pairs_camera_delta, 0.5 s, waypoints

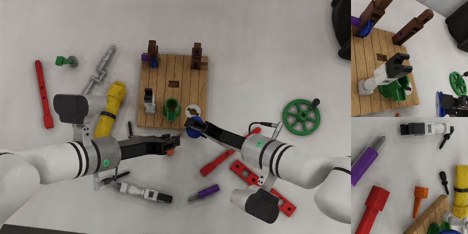R 47 23 961, -62 -24 75, -64 -40 -66, 43. L -12 44 924, 70 -11 70, 71 9 -70, 19. Camera 1018, 0 -28 -96

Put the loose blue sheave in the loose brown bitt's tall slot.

R: position x=-2 y=+2 z=+0 rotation rx=-0.1 ry=-0.8 rz=+0.7 grip=-43 | L: position x=+1 y=+1 z=+0 rotation rx=-0.1 ry=+0.1 rz=+0.0
